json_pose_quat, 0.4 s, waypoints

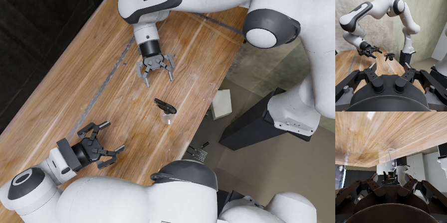R 511 -56 149, -64 65 -40, -72 -70 2, 85. L 531 203 231, -44 -87 -24, -89 45 1, 85. Camera 324 231 940, 13 -24 -96, -88 -47 0
{"right": {"position": [0.511, -0.056, 0.149], "rotation": [0.206, -0.769, 0.330, 0.507], "gripper": 0.085}, "left": {"position": [0.531, 0.203, 0.231], "rotation": [0.526, 0.417, -0.668, 0.321], "gripper": 0.085}}

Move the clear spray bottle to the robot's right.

{"right": {"position": [0.514, -0.055, 0.152], "rotation": [0.214, -0.764, 0.321, 0.517]}, "left": {"position": [0.534, 0.205, 0.233], "rotation": [0.535, 0.405, -0.663, 0.331]}}
